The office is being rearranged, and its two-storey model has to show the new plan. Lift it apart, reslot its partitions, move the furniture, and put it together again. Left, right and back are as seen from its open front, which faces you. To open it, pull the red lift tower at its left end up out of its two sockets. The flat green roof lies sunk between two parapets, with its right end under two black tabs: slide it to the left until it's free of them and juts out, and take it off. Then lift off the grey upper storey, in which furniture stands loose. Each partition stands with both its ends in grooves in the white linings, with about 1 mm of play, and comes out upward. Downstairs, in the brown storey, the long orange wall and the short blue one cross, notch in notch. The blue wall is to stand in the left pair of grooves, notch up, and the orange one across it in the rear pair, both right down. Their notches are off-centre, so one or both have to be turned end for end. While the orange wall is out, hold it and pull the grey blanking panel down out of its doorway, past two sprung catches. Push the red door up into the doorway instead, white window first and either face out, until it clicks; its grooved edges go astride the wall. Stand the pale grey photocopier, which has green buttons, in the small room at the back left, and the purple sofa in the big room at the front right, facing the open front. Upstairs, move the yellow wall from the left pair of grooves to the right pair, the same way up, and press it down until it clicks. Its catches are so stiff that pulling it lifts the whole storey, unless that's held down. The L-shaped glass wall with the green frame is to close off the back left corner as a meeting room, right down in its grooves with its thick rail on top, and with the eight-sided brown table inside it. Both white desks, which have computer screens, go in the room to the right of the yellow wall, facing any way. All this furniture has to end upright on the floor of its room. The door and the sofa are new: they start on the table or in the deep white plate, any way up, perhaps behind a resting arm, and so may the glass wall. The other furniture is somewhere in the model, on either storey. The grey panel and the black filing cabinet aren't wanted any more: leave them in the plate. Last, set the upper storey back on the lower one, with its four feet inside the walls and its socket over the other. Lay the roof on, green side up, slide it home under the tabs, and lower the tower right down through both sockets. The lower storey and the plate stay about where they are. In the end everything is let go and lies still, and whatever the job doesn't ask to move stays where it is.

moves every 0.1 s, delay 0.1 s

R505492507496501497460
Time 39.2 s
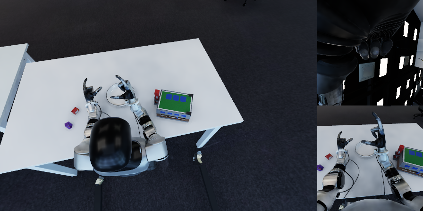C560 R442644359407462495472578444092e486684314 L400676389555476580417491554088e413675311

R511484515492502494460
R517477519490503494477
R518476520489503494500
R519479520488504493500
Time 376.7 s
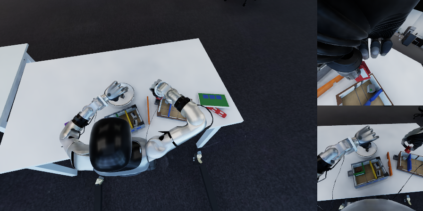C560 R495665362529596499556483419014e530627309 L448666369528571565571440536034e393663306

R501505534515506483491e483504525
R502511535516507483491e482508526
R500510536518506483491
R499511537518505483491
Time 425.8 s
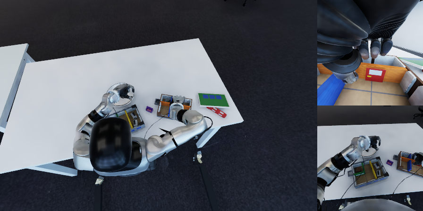C560 R519696364498599510481510402028e533636309 L457678372553585504517485597027e407666315

L489496506501497499500
L490496505501497499500
L490496505501497499500
L491496505501497499500
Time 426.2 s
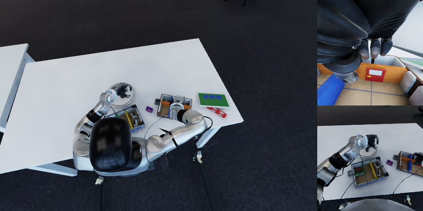C560 R519696364498599510481510402028e533636309 L454677374554584506514484598027e406665314

L492497505
L494498504
L496499502
L497499501
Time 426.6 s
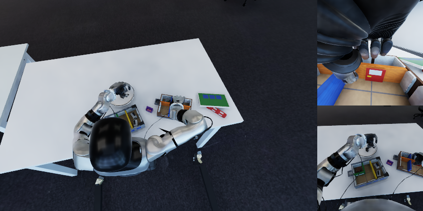C560 R519696364498599510481510402028e533636309 L452676375554584508513483598027e405665314

L497499501
L498499501
L499499501
hold
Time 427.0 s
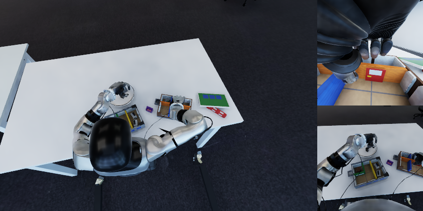C560 R519696364498599510481510402028e533636308 L452676375554584508513483598027e405665314

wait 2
R500487500
R500475500
R497468499500497498500
R495470497500493496500
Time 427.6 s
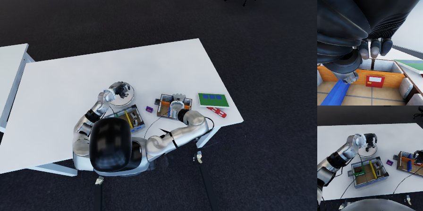C560 R519688364496599511481510402029e534634305 L452676375554584508512483598027e405665314

R487479495500487494534
R481487494500481493534
R476493493499477493518
R475492493500476493500
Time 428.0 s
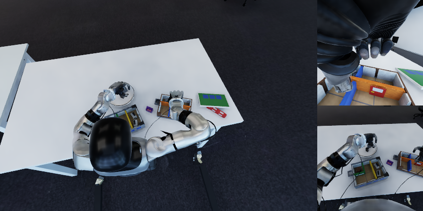C560 R513682362499599511499511401060e536633301 L452676375554584508512483598027e405665314

R475492493501476492500
R474491493501476492500
R475491493501476493500
R475492494501476493500
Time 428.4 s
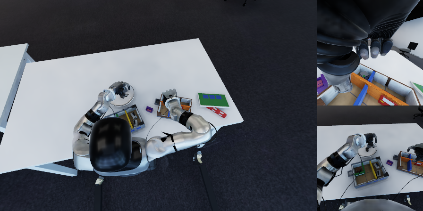C560 R506679360503599512523511403060e536633299 L452676375554584508512483598027e405665314

R475494494501476493500
R475494494501476493500
R476495495501476493500
R476498495501477493500
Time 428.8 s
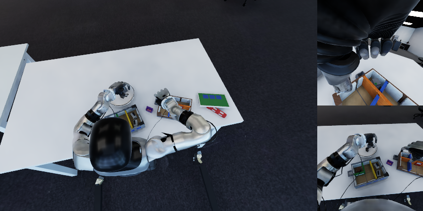C560 R496677357506599514553508416060e536632300 L452676375554584508512483598027e405665314

R476503495502477493500
R476506495502477493500
R476514495502477494500
R478518496501478494500
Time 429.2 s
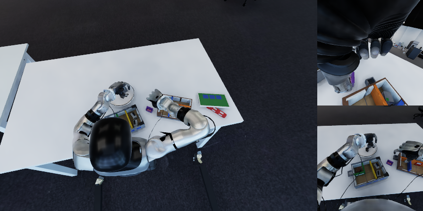C560 R488679355509598517575504434060e533630305 L452676375554584508512483598027e405665314

R486514498501486496500
R491514499501490497500e496507511
R494516499501493498500e498509509
R492513501502493498500
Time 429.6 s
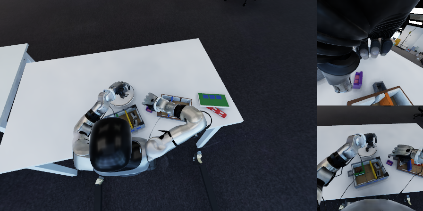C560 R484686353511598516584500446060e531631310 L452676375554584508512483598027e405665314

R492507503504494499500
R495507503503496499500
R497508502502496499500
R498508502501497499500
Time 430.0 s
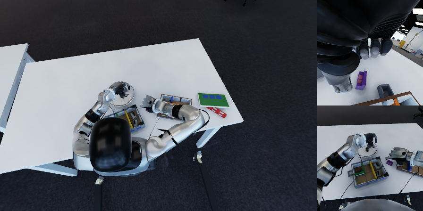C560 R481688353510598519588500452060e530632312 L452676375554584508512483598027e405665314

R498508502501497499500
R498508501501497498500
R499507501
R500504501
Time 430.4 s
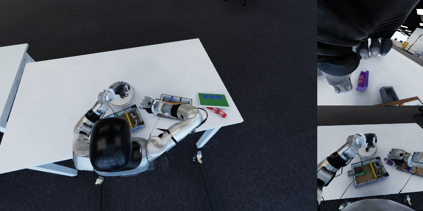C560 R480691353511597521590499456060e529633314 L452676375554584508512483598027e405665314

R501502502
R501501501
R501501501
R502501501
R501501501
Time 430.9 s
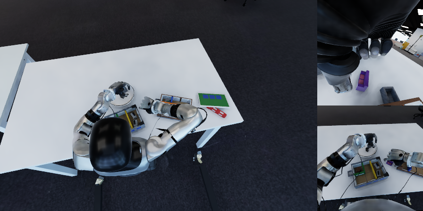C560 R480691353511597521590499456060e529633315 L452676375554584508512483598027e405665314

hold
hold
hold
hold
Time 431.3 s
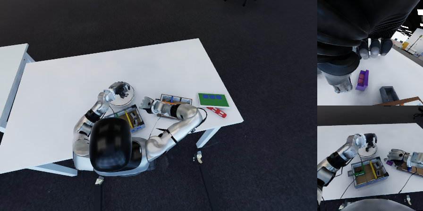C560 R480691353511597521590499456060e528634315 L452676375554584508512483598027e405665314

R503506509
R506510516
R507511519
R505506513
R503507509
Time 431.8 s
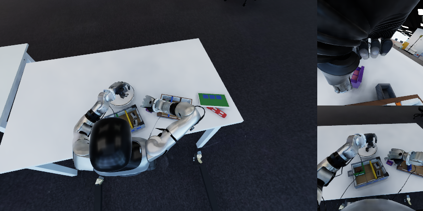C560 R482695358512597522590499456060e527635318 L452676375554584508512483598027e405665314

R502509506
R502510505
R502506505
R501505503
